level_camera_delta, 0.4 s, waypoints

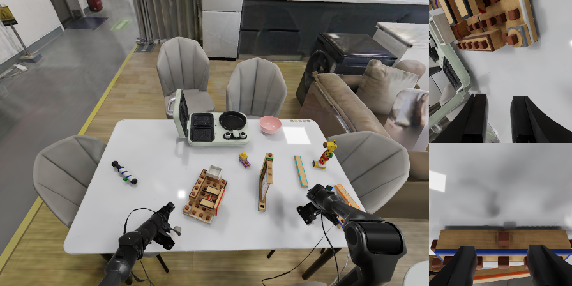R 481 818 402, 52 84 17, -33 1 94, 41. L -151 743 352, 28 59 76, -53 75 -39, 17. Camera 875, 2 73 69, 100 -2 0

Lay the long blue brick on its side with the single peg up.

R523537510501500501501 L500500500500500500501
